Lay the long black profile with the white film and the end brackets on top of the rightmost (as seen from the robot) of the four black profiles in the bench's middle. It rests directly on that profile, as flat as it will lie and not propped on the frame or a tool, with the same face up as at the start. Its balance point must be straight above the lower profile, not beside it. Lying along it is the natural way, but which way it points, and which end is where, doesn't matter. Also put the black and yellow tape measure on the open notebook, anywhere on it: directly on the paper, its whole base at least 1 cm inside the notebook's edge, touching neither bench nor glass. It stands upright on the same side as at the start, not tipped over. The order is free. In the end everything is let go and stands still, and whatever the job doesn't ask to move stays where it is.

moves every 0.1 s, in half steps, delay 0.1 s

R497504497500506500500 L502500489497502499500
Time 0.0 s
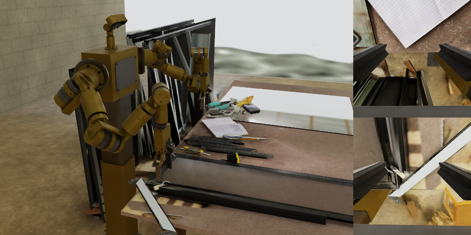C520 R485688584503600501463503407091e437638564 L547690813501600502462502407091e536643856

R495506491500510500500 L504500477497506497500
R490514485500518500500 L510502453493512494500e508480505
R487518482501526502500e469490473 L515502432489518493500e510476505
R480524475499534503500e462488467 L522502417486522490500
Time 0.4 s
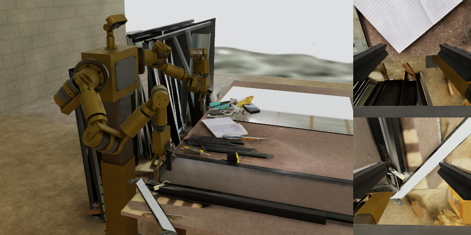C520 R484692582503600502449503414091e434639563 L549690804504600496455498411091e537642854

R474526465497540503500 L524504393482526487500
R475530469499540503500 L521506381482530487500
R476530471501540502500 L520506377481530488500
R476530471501540502500e462500478 L519506375481530488500
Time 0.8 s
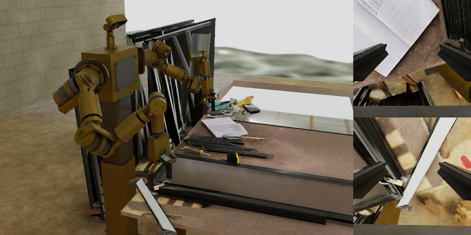C520 R480698576502600501424502435091e427640558 L555691779511597479437491423091e538643848

R476530471500540504500e464494477 L521506379481530488500
R478524470498532505500 L520506377481530488500
R483518479499526503500 L521508379481528488500
R486512486500518500500 L521508379481528488500
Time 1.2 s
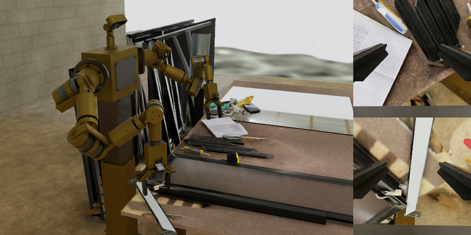C520 R476703571500600500409500458091e421641556 L561692752514591462421487440091e537646840

R490508491500510500500 L519508380481530488500
R493504494 L520506377481530488500
L521508379481528488500
Re495486491 L518506378481528488500
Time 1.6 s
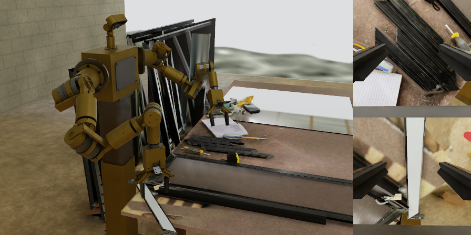C520 R475704570499600500407500462091e419641555 L566693725512583445408488462091e536649832

Re496484491 L518506378481528488500
R499496496 L520506377481528488500
L520504377481528488500
L519502382481528490500
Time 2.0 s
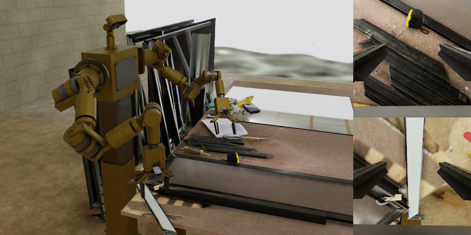C520 R475704569500600500407500463091e419640554 L571695699506573431401493484091e535648820

L519502386482526492500
L515498411486518492500
L509494433489512493500
L506496455492510497500
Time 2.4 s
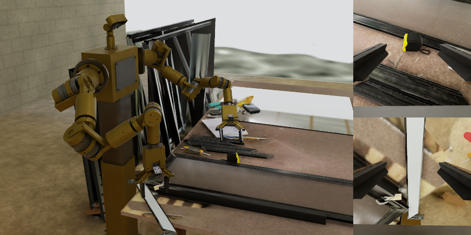C520 R475704569500600500407500462091e418640554 L574697681499565424400499501091e534644807

L504496471495506498500
Re496490495 L504492483
Re496490495 L500496494
R499500496 L501496497
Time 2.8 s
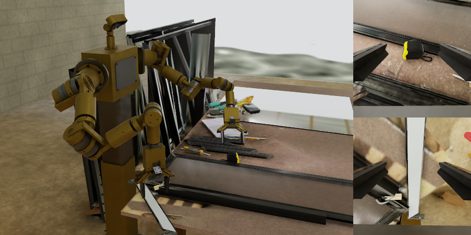C520 R475704569500600500407500462091e418639554 L574696677497563423400499503091e534642802

L502496499
L502496499
L502496499
hold
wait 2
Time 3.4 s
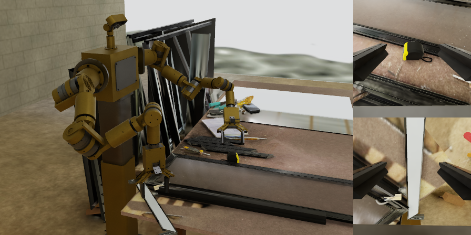C520 R475704569500600500407500462091e418639553 L574696677497563423400499503091e533642802

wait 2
R497518499500500500489 L498518488
R495536498500502500489 L495538476500498500500
R493540498501502502483 L491548471501496502500
R494538500501500502491 L489552472
R496534501501500502488 L493546477
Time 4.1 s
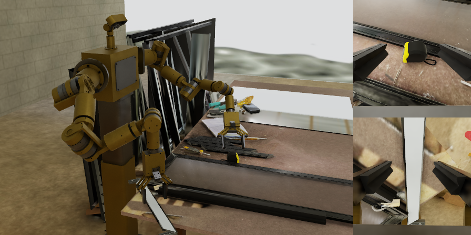C520 R475711569500600500407500463072e415641553 L574705672499563422400500501091e531642796

R496532500501500502493 L495540481
R498518501500500500460 L496520489501500502460
R496506501500500500460 L496504495501500502460
R498500501500500500460 L500500500500498500460
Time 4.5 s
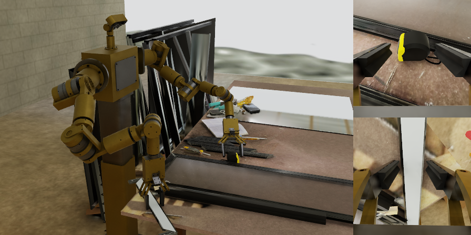C520 R474715568500600500407500463043e414642554 L574710669498563423400499502061e528641791

R500500500500500500460 L499500498500500500460
R501502502500500500460 L498502501500500500460
R501500502500500500460 L500498500500498500460
L498504501499502498460
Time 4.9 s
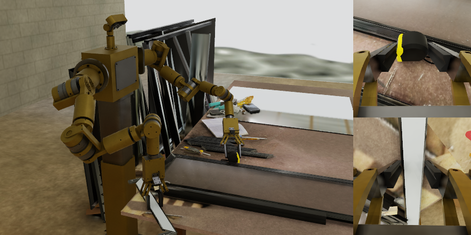C520 R474715568500600500407500463043e414642554 L573709669499563422400499501056e528641791

hold
hold
hold
hold
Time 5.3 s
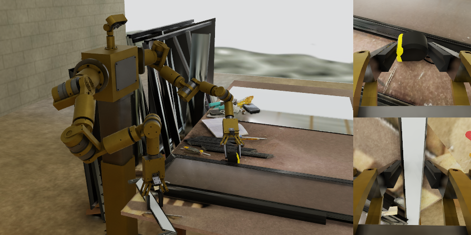C520 R474715568500600500407500463043e413642553 L573710669499563422400499501056e528642792

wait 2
R483500494 L500478500
R467500487 L500456500
R468476484 L504436522
R475452486 L507422542
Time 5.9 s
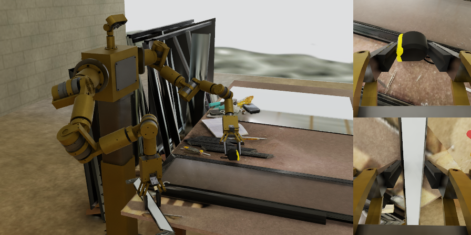C520 R469714568499600501407499463044e412640552 L572701670498563422400499501056e531643797

R500424506498498501490 L515454584
R518404525499496498490 L518482615
R553434566500494496490 L519502630
R575472596500492496490 L520506633
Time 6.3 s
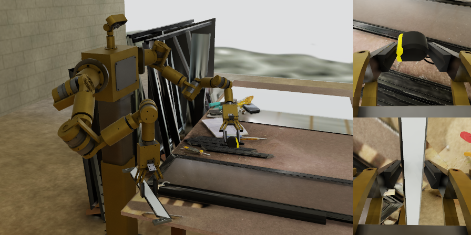C520 R471699572498600499408498462044e420637554 L575694690498563422400500502056e535647816

R581490617503490497490 L520508633
R579494620501492497490 L517506630
R578496620502492499490e590496575 L517506630
R577496618504490499490e581486574 L517504630
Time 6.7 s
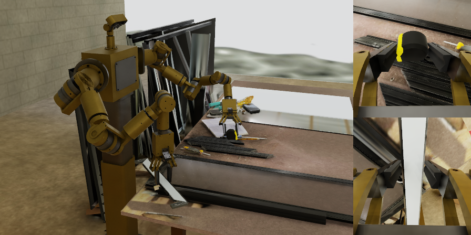C520 R487698596499600500410499457044e440640570 L577694717498563422400500502056e534651838

R574496611501490497490 L519504630
R572498616502492499490 L520506632
R571496619502492499490 L517504630
R571496619502492499490 L517504630
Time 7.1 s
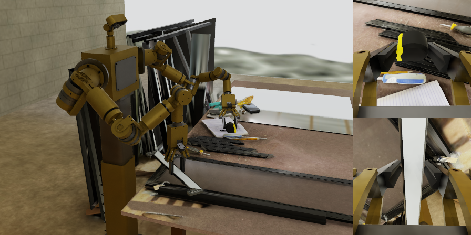C520 R502698617499600500412499453043e455637588 L580694743498562422400500502056e530650857

R569496619500492500490 L515504625503496501490
R566498618500492500490 L516506622
R565496616502492499490 L513520598
R564496613502494499490 L511536575
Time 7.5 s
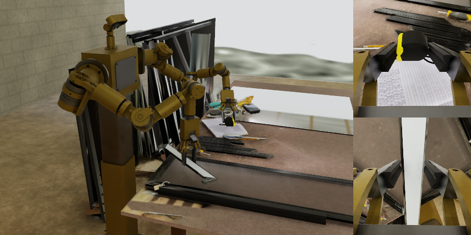C520 R516699638499600499414499450043e464632606 L582695764499563422400500501056e526648869

R551496596500494500490 L503546542
R539496579500494500490 L501550519
R526496552 L498540505
R515496533 L498530501
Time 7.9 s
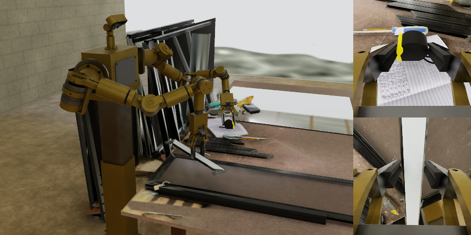C520 R526699655500600499416499446043e470622624 L583705773499564423400499501056e523649873

R506496517 L497514499
R501496508 L497504499
hold
hold
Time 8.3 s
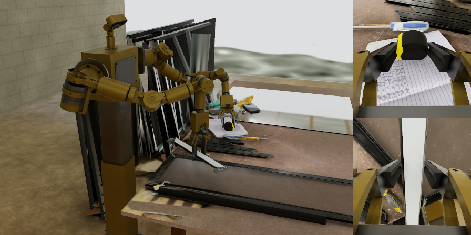C520 R528699657500600499416499446043e470619628 L583707773499563423400499501056e522650872

hold
L500500500500500500523
L500500500500500500523
L500500500500500500520
L500500500500500500505
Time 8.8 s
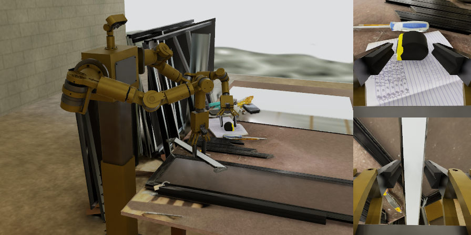C520 R528699658500600499416500446043e470619628 L583707773499563423400499501077e522650872

hold
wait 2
L500478500
L500456500
L500426496502498499500
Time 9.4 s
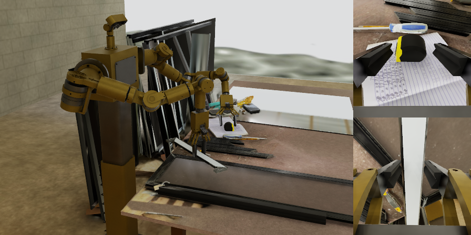C520 R528699658500600499416500446043e470619628 L582703772499563423400499501077e523649873

L496404489502494499500
L471428451504488499500
L445462416506482498500
L425488402506486498500
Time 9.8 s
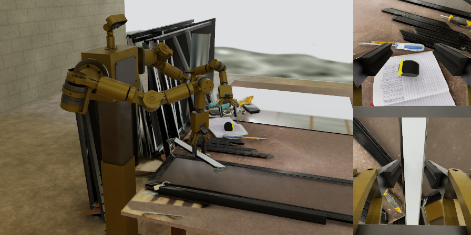C520 R528699658500600499416500446043e470619628 L578687763508565425401498488077e524647874

L423498399506488500500
L418500392504490500500
L422496390504490499500
L418494390504490500500
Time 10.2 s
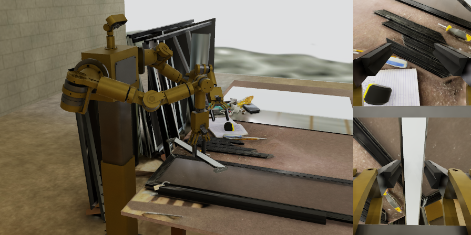C520 R528699658500600499416500446043e470619628 L563688742516569429403498476077e525652863

L420492385503488501500
L417490382503488501496
L415490382503490501500
L417488382502490499500e481524336
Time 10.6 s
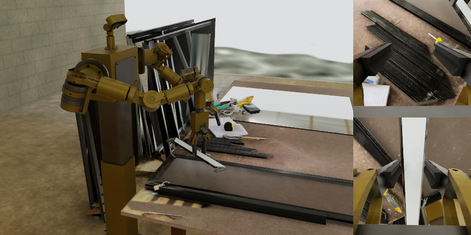C520 R528699658500600499416500446043e470619628 L548688719523572435407498465074e526658836

L418490384503490501500e467514333
L410490380503490503500
L415490382504488500500
L416490386503488501500
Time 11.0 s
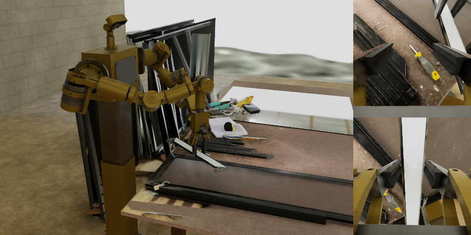C520 R528699658500600499416500446043e470619628 L533687697530575441411499454074e520659804

L418490390503490501500
L433492412503492501500
L446490431502494499500
L463492454502496499500e491460452
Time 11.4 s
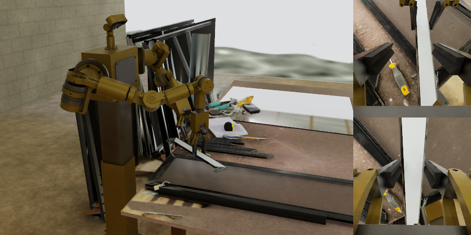C520 R528699658500600499416500446043e470619628 L520686679534577445415499447074e511653783

L476494471e506462472
L497494486
L501498497
hold
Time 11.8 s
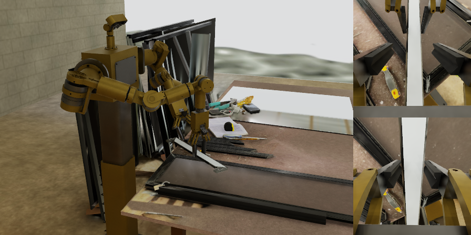C520 R528699658500600499416500446043e470619628 L517686675534577446416500446074e510648778

hold
L502516495500498500495
L505532490500498500495
L505544492501500502494
L505548490e512498510
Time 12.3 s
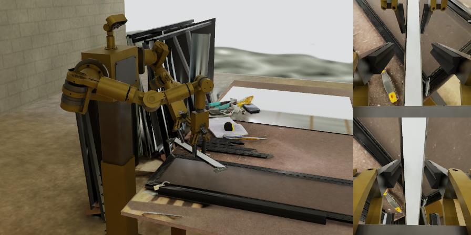C520 R528699658500600499416500446043e470619628 L518690673534576445416499446069e510649779

L508544493e515492507
L511536496
L506520498501498497460
L503508501502498499460
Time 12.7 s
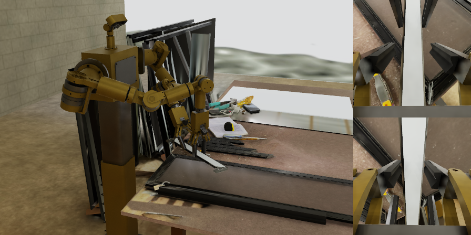C520 R528699658500600499416500446043e470619628 L519698671535576446416500445055e511650780

L500502500500500500460
L500500500500500500460
L500502500500500500460
L500500500500500500460
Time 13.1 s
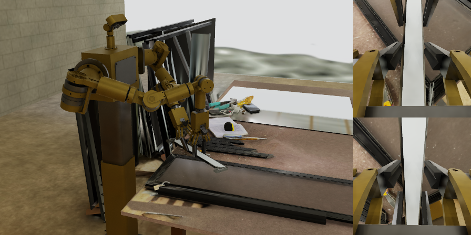C520 R528699657500600499416500446043e470619628 L519698671535576446416499445043e511650780

hold
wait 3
R500500500500498500519
R500500500500498500519
R500500500500500500517
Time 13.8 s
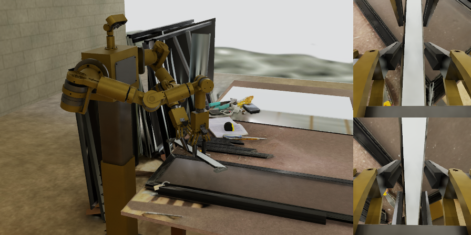C520 R528699657500600499416500446057e470619628 L519698671535577446416499445043e511650780

hold
hold
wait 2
R504474494
R508448488
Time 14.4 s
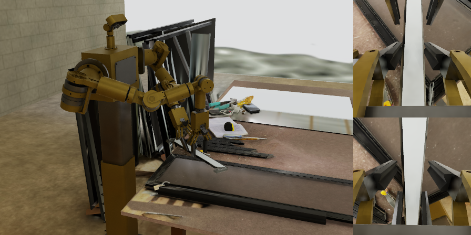C520 R528697657500600499416499446060e470617627 L519698671535577446416499445043e511650780

R506428470
R498418454
R479440422 L517500506500496500490e520484501
R463464401 L535500513500490500490e526480505
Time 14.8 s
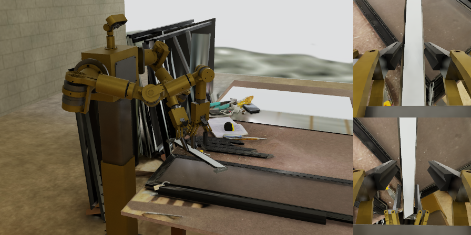C520 R526681649500600500417500445060e471613620 L519699672535577447417499444043e512649781

R456482390 L570496521499482498490
R454484389 L588498529500476500490
R459486402 L608500538500472500490
R466488415 L621500542500468500490
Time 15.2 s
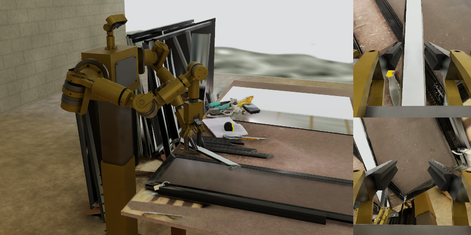C520 R517678630500600500417500445060e468618604 L533699676542577452425499434043e516647782

R477492438 L627502546502464499490
R484494457 L626500544502466499490e527472505
R490496480 L625498543500466500490e527470503
R498500494e496488484 L630496545499466498490
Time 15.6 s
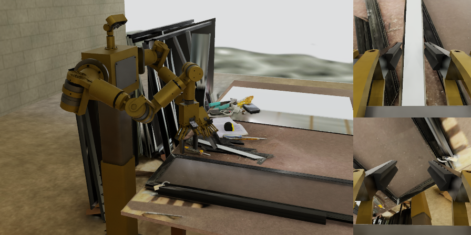C520 R512676619500600499416500446060e465619594 L563700687554577467447500415043e521643783

Re497486486 L616500542499466498490
R501498491 L606500537500466500490
R500500496 L576518527502478499490
L551532517499488498490
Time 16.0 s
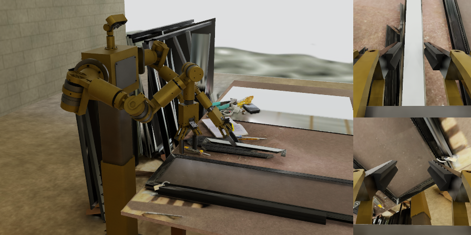C520 R512676619500600500416500446060e464618592 L586701695560577479468500405043e522639782

L528544511
L512548508e497508503
Re498486488 L501540504e498504501
Re498484488 L503528503
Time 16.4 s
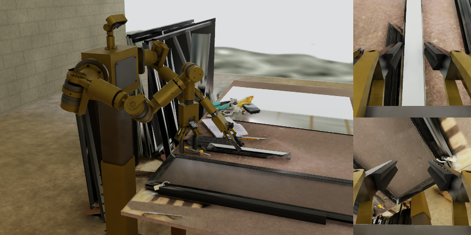C520 R512676620500600500416500445060e464618592 L589710696561577480470499405043e521640782

R500498496 L501514502
hold
hold
hold
